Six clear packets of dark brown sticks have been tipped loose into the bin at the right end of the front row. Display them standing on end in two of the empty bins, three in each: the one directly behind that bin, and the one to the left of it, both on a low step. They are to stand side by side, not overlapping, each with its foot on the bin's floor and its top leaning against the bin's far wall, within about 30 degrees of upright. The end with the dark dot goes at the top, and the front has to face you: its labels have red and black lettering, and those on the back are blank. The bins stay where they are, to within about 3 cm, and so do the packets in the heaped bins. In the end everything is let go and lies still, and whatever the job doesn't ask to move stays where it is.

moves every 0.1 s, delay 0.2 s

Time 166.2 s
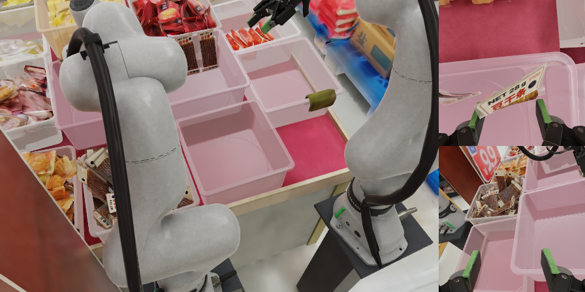C554 R530682493428540443456537582076e598606425 L425729501506595530596486525067e465618382

L511444461501494506500
L518438463501493507524
L523437465501493507524
L531438469501493506520
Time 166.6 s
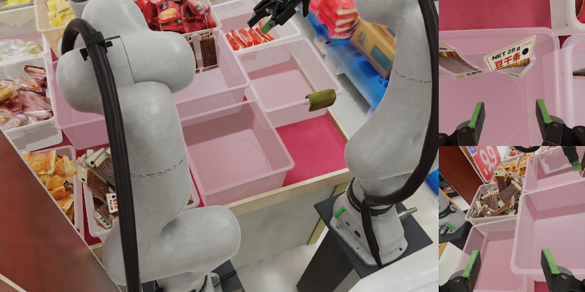C554 R530682493428540443456537582076e598606425 L426715493500596530595491530070e470609372

L536440471501493505510
L534446474501493505500
L531452477501494504500
L523464482500495503500
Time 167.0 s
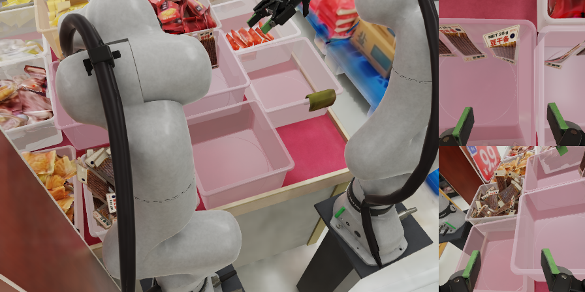C554 R530682493428540443456537582076e598606425 L437693484490595530593498537090e476599356

L516475487500496502500
L508487493
L503496498
hold
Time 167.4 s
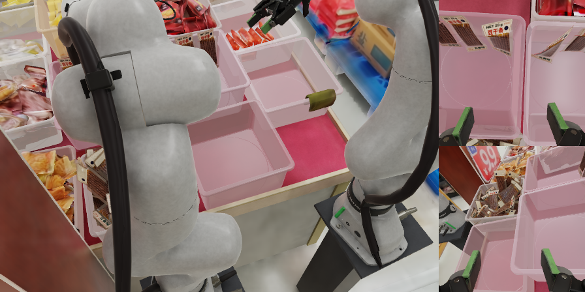C554 R530682493428540443456537582076e598606425 L442685480487594530591500540090e478596348

L501501502
L501500503
L500499504
L501499504
